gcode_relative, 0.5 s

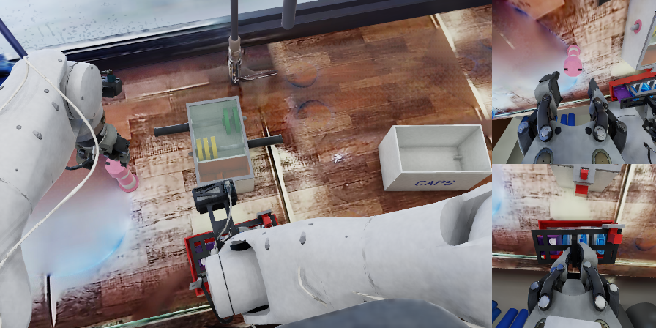R 353 22 121, 39 3 -92, 8 -100 0, 8. L 555 220 153, 2 0 -100, -32 -95 -1, 49. Camera 188 38 898, 37 -8 -92, -21 -98 0

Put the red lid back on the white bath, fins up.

T1 G91 G1 X3.3 Y-18.2 Z49.3 A0.3 B-0.1 C-0.5 S0.0
T2 G91 G1 X-65.5 Y-29.2 Z-14.5 A-1.1 B-6.5 C6.0 S26.5
